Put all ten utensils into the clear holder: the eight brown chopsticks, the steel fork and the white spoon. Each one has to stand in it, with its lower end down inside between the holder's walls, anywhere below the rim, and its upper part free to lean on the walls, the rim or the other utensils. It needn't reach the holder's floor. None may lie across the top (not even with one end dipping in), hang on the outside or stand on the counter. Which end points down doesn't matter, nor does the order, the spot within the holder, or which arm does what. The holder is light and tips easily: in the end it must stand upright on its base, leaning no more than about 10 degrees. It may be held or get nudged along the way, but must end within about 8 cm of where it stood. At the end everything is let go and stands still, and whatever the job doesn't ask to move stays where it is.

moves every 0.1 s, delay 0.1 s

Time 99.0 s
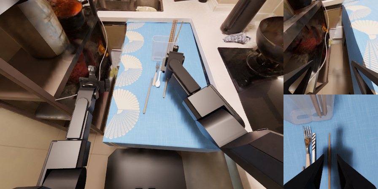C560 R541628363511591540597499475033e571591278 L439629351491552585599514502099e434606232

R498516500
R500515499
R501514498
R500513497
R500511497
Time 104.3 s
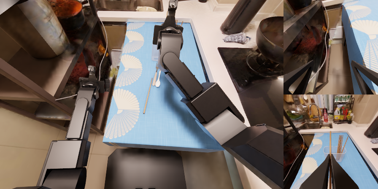C560 R526568374508528596600501492004e571587283 L439629351491552585599514502099e434606232

R495451533516497497496
R494456544517497497496
R496459552520498496496
R498482557521499496496
R499503559521498496496
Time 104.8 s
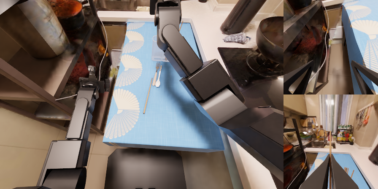C560 R519536394498481598600496501004e567576294 L439629351491552585599514502099e434606232

R504538543509500497496
R510559528499503498496
R509560510
R507562503496501500496
R507563498496501500496
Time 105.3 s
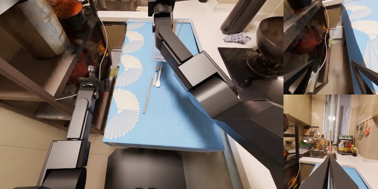C560 R519548404496467594600493502004e562574297 L439629351491552585599514502099e434606232

R509563497495502500496
R508562496495501501496
R507563496496501501496
R508559497496501500496
R507556497495501500496
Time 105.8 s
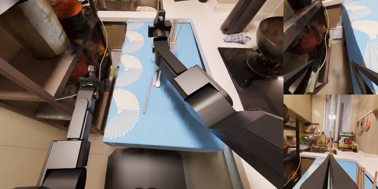C560 R520570402496467594600493502004e560580292 L439629351491552585599514502099e434606232

R508545497496502500496
R507539497496502500496
R505527498497501501517
R505520499497501501517
R505514499497501501514
